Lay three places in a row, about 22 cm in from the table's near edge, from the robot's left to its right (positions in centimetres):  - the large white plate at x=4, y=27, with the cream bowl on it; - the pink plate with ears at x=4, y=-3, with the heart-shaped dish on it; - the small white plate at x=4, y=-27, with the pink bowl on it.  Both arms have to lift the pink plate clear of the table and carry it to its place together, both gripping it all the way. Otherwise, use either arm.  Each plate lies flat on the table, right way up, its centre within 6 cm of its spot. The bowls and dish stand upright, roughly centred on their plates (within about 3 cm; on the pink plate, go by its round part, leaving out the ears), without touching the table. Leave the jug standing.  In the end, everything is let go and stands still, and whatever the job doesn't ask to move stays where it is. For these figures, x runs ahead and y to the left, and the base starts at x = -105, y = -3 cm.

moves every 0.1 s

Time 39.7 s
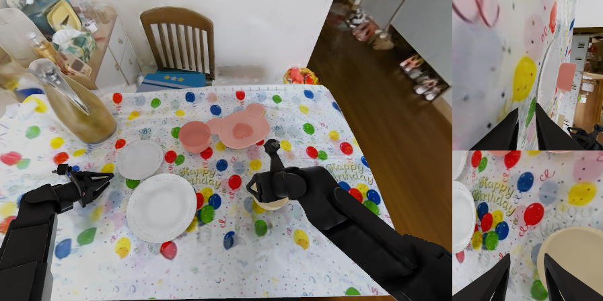C560 R521633298453584527586537535039e603598236 L411652313563547562535412532018e410600216

R563495524516492481500 L507505499
R556496524515493482500 L507505500
R549500522514494483500 L507505500
R527508512508496490500 L507504499
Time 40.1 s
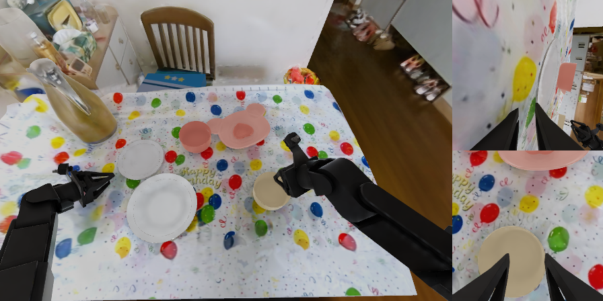C560 R539633306468586539587511549040e615589238 L411652313563547562535412532018e410600216

R519516506502499495500 L506504499
R512511504 L506504498e499500499
R510505502 L505504498
R508501501 L505504497
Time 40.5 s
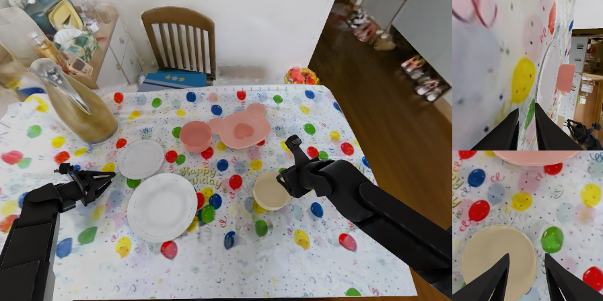C560 R541636307469586540587508549040e616589238 L412652314562547563534412531017e410601216

R507501501 L503504496
R507501501 L503504496
R507501501 L503504496
R506500501 L503504496
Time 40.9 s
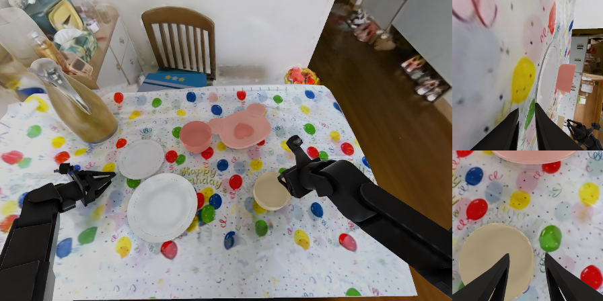C560 R542636307470587540587508549040e616588238 L412652314562547563534412531017e410601216

R503500501 L503504496
L503504496
L503504496
L503504496
R502511502500501500500 L503504496
R503522504 L503504496
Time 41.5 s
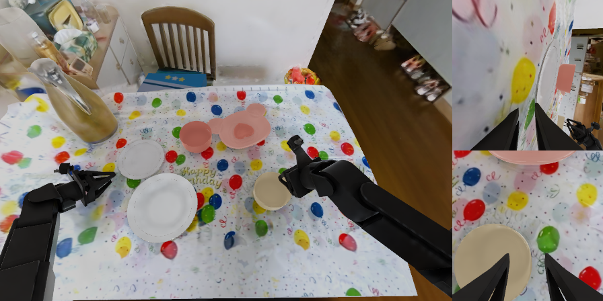C560 R543638308470586541587507549040e616588238 L412652314562547563534412531017e410601216

R503529501 L503504496
R500529498 L503504496
R495519496 L503504496
R492512495 L503504496
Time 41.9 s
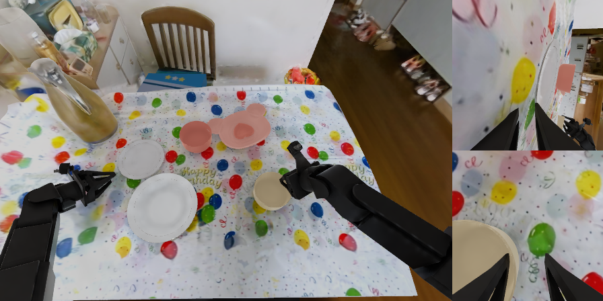C560 R546646309472587541587505548040e616588238 L412652314562547563534412531017e410601216

R492506495499500502460 L503504496
R492504495499500502460 L503504496
R492504495499500502474 L503504496
R492504495499500502494 L503504496
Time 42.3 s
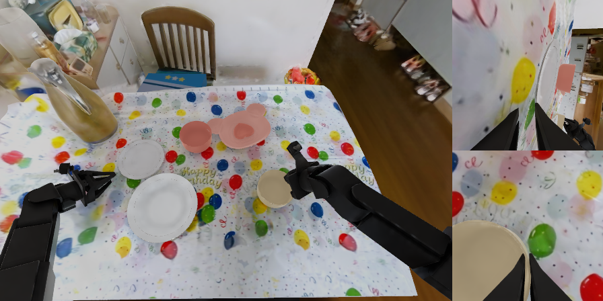C560 R546646309472587541587506548004e616589238 L412652314562547563534412531017e410601216

R492504495 L503504496
R494504495 L503504496
R497504495 L503504496
R498499496 L503504496
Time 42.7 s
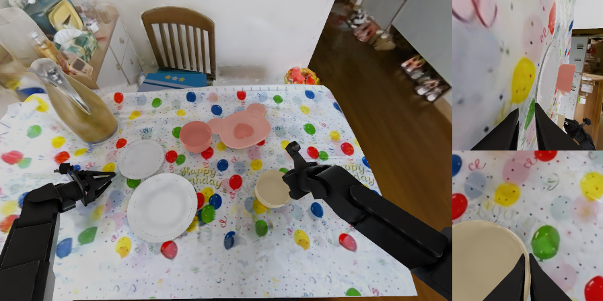C560 R545646309471586541587506548004e615589238 L412652314562547563534412531017e410601216

R498494496 L503504496
R498483496 L503504496
R498472498 L503504496
R498468502 L503504496
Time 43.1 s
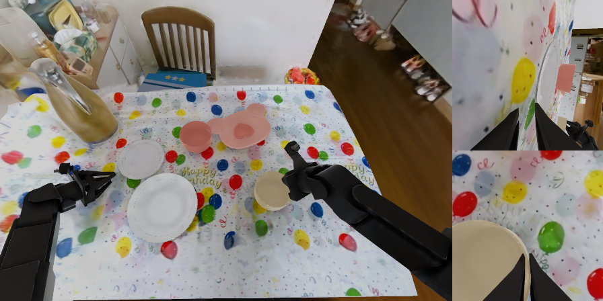C560 R543642306471587538587508548004e615589237 L412652314562547563534412531017e410601216

R501471505503500501496 L503504496
R505481506 L503504496
R504487506 L503504496
R505491506 L503504496
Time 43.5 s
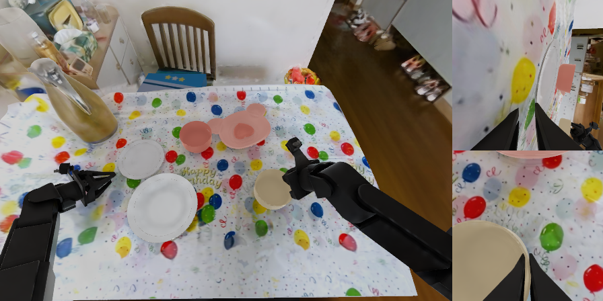C560 R542638306470587539587508548004e616589237 L412652314562547563534412531017e410601216

R505492506 L503504496
R505492506 L503504496
R505492506 L503504496
R504493506 L503504496
R502495505 L503504496
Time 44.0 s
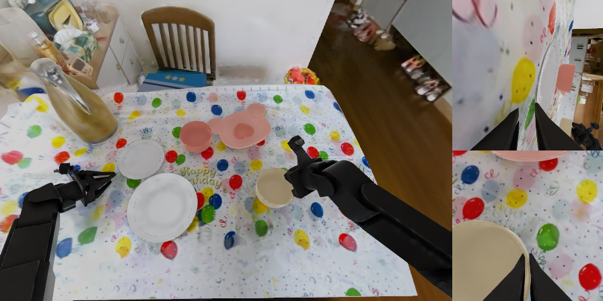C560 R544637307470587540587508548004e617588237 L412652314562547563534412531017e410601216

R500496503 L503504496
R500499501 L503504496
L503504496
L503504496
L503504496
L503504496
R488496499500499500496 L503501496
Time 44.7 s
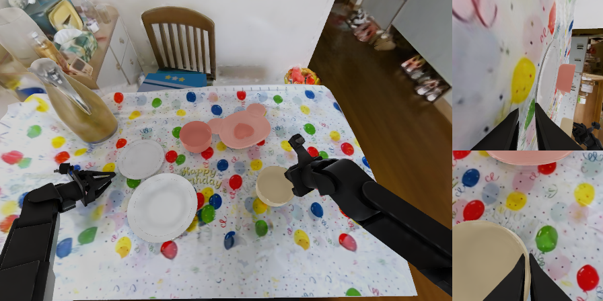C560 R544636308471587540587507548004e616588239 L412652314562547563534412532017e410601216

R476492497500497500496 L503499496
R450485496501493501496 L503496496
R428483492501491503496 L502494496
R417484490501490504496 L501495496
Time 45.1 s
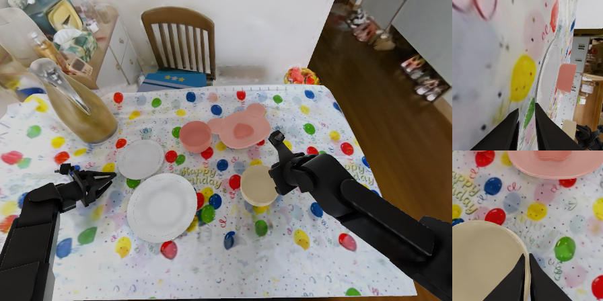C560 R528632307470588538584506554004e607593245 L412652313562548562534412534017e410601216

R420487489500490503496 L500495498
R421493490500490502496 L500496499
R423497491501491502496 L500496498
R424504490500490501496 L499497498
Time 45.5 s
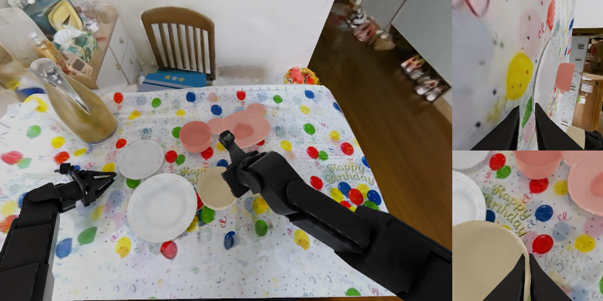C560 R500628304463586535577507564004e586601254 L413651313563547562534412533017e410600215

R425507489499490500496 L498499499
R427512491499491499496
R427515490500492500496
R437521490500493499496
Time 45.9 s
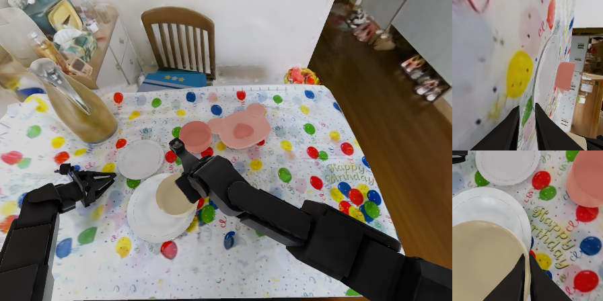C560 R473632301459586530569508572004e566604260 L413651313563547562534412533017e410600215

R447525491499493498496
R468526496500496498496
R483526497
R493522496
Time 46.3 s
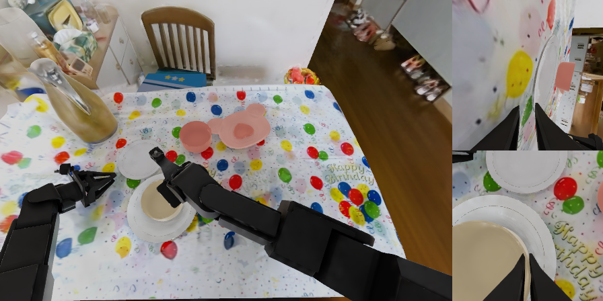C560 R464640301459586530567506574004e557604262 L413651313563547562534412533017e410600215

R493518493
R491509492499498500538
R491505491498498500538
R490501490499499501529
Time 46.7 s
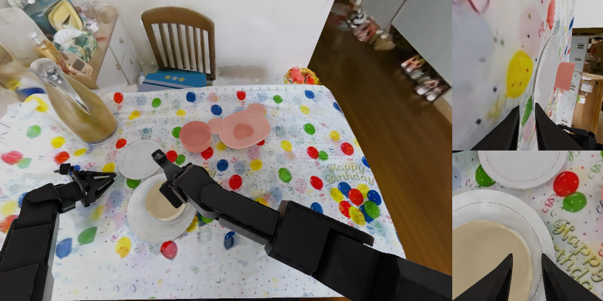C560 R464643302460587530566506575036e556604262 L413651313563547562534412533017e410600215

R491501491499499501509
R491501491
R491501491
R493502492
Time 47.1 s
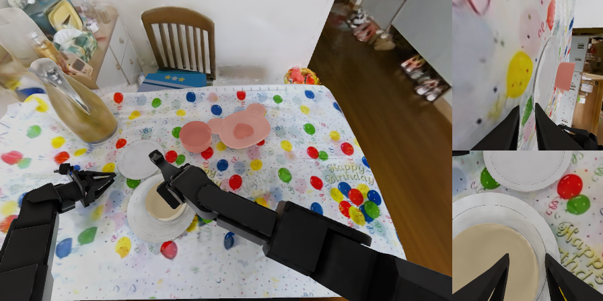C560 R462642301459586529566506575041e555604262 L413651313563547562534412533017e410600215

R497503494
R500504497
R500502499
hold
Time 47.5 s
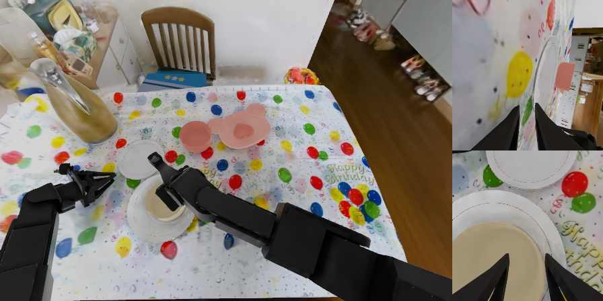C560 R462643300459587528566507575041e555604261 L413651313563547562534412533017e410600215

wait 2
R501489500
R502477501
R502469511501499501500
R504469521502498502500
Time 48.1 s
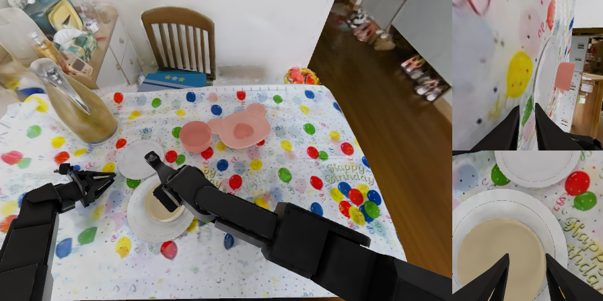C560 R462638298459588525564508576041e555603263 L413651313563547562534412533017e410600215

R510478545503496502500
R515485560503494501500
R527496575504495498500
R533502580502495497500
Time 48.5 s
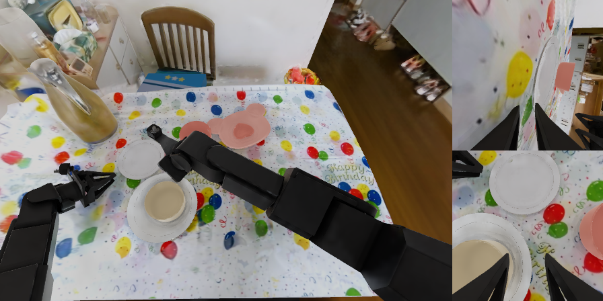C560 R463633316452585520552510585041e558595276 L413651313563547562534412533017e410600215

R533502579501494496500 L505499504
R531499581502495497500 L509498508499501499500
R530500579502494497500 L513499511
R532503578501492497500 L515497515
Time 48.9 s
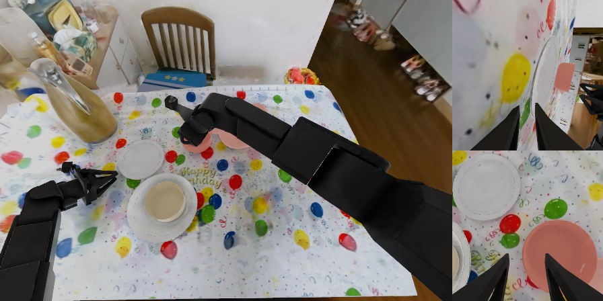C560 R471633341449585513537508592041e559581292 L414650315564548561534412534017e410600216

R528505568500496496500 L514499513
R521505558500501496500 L516500511
R511509533 L515501508
R511513521499503496500 L512500505
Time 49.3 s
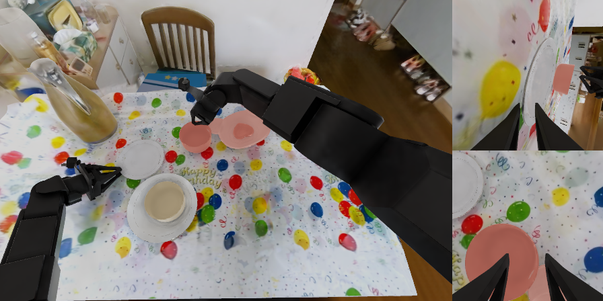C560 R476636358449586511535509593041e551566302 L416650317564548560534412534017e411601218

R510507512500502497500 L508501503
R508500510 L508501503
R503493509 L508501503
R501492508 L508501503
